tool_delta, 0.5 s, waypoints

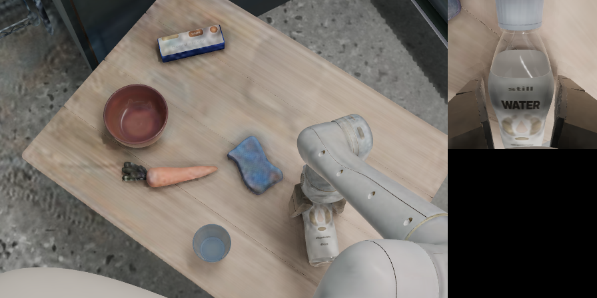R 197 1289 308, 2 98 -22, 100 0 8, 73. Camera 1311, 0 94 33, 100 0 0

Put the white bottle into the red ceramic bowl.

R491484401516505477460
